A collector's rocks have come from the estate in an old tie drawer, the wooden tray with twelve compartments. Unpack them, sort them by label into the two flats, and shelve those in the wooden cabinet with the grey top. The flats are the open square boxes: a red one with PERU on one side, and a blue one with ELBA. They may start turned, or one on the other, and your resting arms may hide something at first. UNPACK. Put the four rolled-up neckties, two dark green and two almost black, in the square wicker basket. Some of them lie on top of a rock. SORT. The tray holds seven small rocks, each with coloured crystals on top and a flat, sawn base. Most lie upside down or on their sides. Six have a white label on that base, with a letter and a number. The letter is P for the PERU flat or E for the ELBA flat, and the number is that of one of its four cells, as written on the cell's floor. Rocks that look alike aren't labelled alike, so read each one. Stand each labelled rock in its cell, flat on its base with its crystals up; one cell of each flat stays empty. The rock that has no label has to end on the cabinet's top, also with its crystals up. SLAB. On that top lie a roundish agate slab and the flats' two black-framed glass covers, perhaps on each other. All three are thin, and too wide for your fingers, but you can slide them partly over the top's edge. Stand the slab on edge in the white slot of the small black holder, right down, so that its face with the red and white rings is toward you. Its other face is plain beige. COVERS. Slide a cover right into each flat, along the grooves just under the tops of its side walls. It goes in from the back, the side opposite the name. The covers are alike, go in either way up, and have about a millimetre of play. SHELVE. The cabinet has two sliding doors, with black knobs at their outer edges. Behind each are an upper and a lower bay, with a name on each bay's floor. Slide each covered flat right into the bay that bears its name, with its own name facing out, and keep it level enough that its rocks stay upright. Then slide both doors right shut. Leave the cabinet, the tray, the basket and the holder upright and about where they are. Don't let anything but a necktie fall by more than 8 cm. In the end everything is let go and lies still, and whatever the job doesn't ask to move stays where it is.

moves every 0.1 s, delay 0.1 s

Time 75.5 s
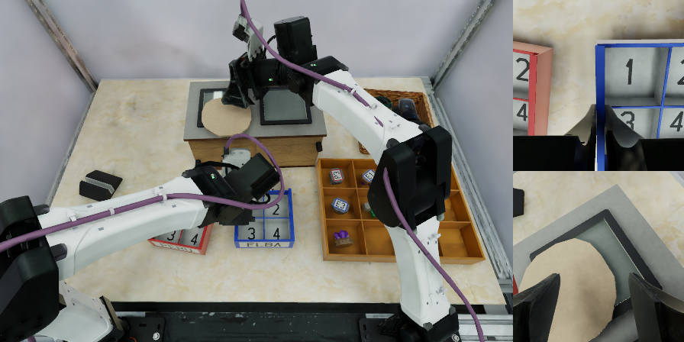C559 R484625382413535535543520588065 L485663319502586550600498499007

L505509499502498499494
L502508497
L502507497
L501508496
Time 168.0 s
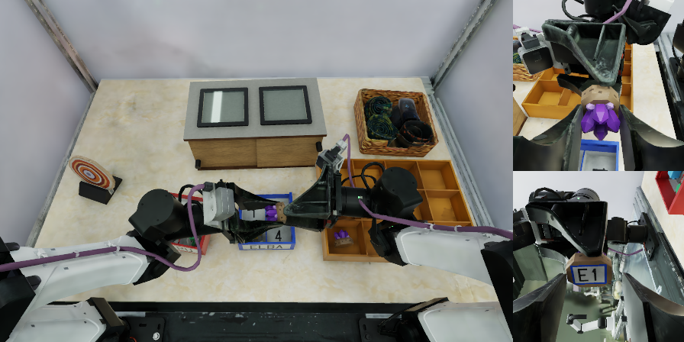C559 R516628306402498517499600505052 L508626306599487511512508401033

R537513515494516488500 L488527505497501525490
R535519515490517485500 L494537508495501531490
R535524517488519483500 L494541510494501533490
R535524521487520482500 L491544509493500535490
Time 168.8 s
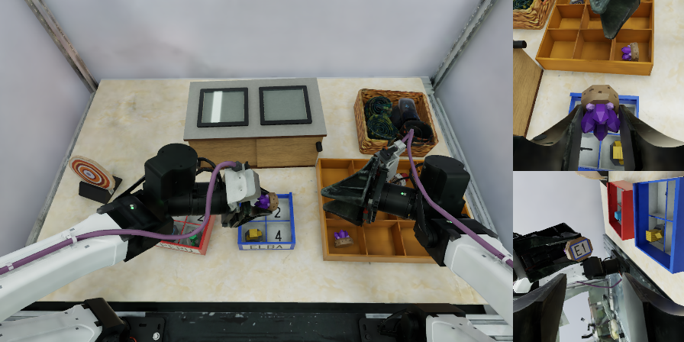C559 R536634315417528549523596485052 L505634314593533514510514401033

R538518520490520478500 L487543504493500535490
R539517520491520478500 L487540504494500534490
R540516519491519477500 L486537504495500534490
R541515519491519477500 L485536503495500534490
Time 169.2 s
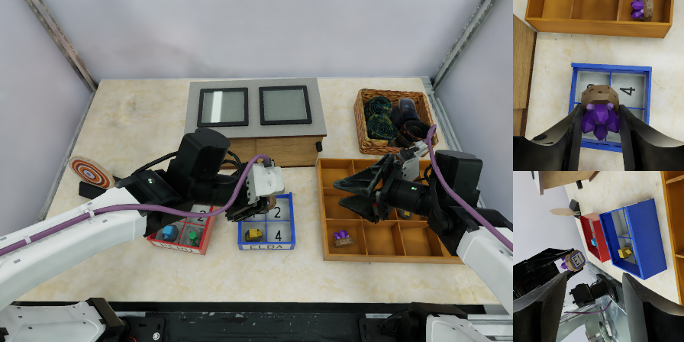C559 R545638320434547558536588470052 L503642318579559514508514401033

R543514520491519476500 L484535503495500534490
R544516520490519476500 L483534503495500533490
R544517519489519476500 L482533503495500533490
R545516519488519476500 L481532503495499533490
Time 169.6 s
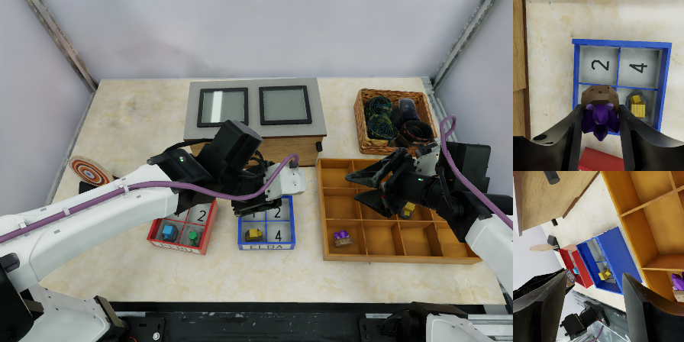C559 R555642325458566562547574453052 L502649322557581515505515401033

R546514519489518475500 L481530503495499534490
R546513519489517475500 L481528503495499533490
R546513518489517474500 L480528502494499533490
R546512517488516474500 L479524500494500529490
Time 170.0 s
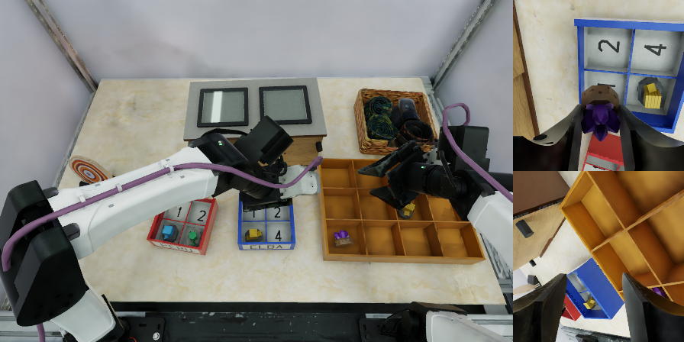C559 R564645330479578559552560439052 L501654325536592515503515401033

R545511516488516474500 L479520497495500525490
R545510516488515474500 L480514493495501518490
R545510515487515473500 L483510491495501513490
R545509514487515474500 L487507491495501509490
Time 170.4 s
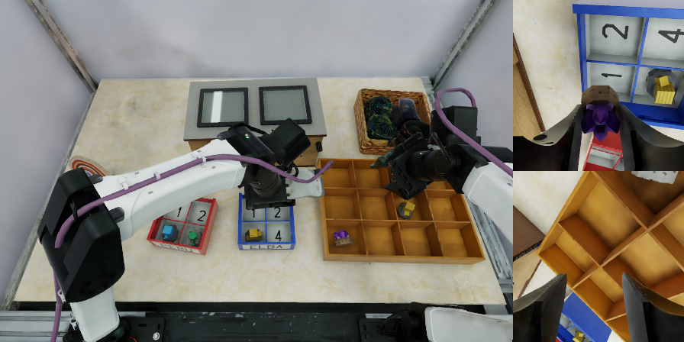C559 R574649336504586550555540427052 L498657326521597514502514401033

R543507512488514475500 L491507492496501507490
R537504508491512479500 L492508492496501506490
R533503505492511482500 L493509492496501506490
R529501504493510484500 L494508493496501505490
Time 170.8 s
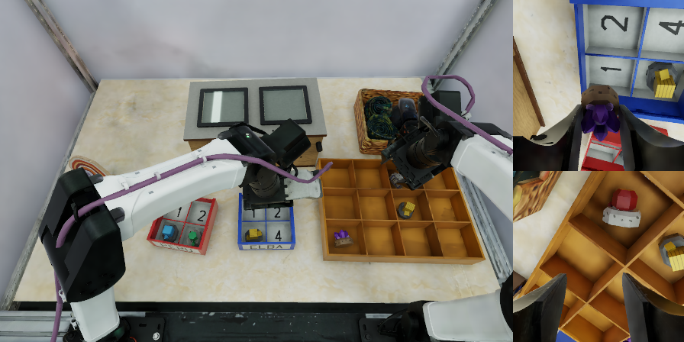C559 R582652340523589540554522419052 L496658325518597514502513401033

R526500505493509485500 L496505495497501503490
R523499505494508487500 L498501498
R520499503495507488500
R517497501496506490500
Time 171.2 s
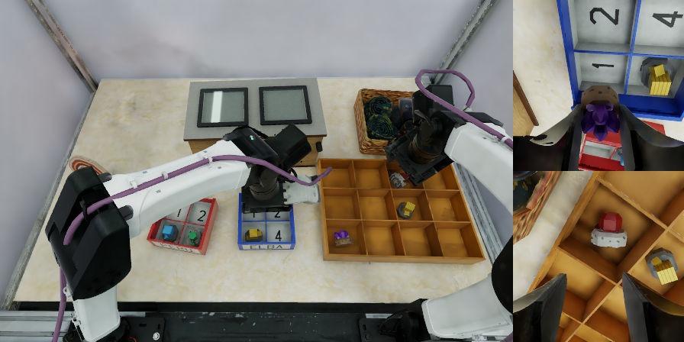C559 R586653342533588533551513415052 L495659324515598511500511401033

R516497501496505490500
R516497502496505490500
R517498503496505490500
R516498502497505491500
